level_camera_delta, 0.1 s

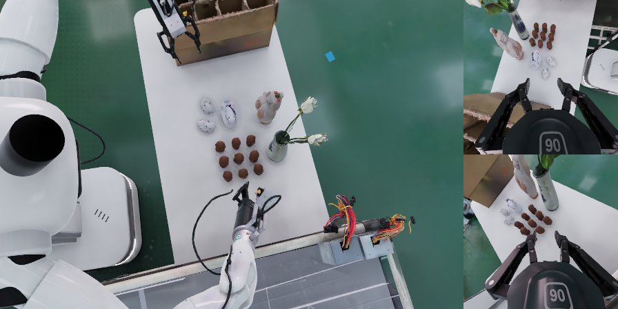R 69 1151 173, 14 75 65, 79 31 -52, 48. L -142 1045 601, 33 84 -43, -88 11 -46, 69. Camera 1333, 0 97 24, 100 0 0

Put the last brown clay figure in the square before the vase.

R507482483506501501501 L500500500500500500501
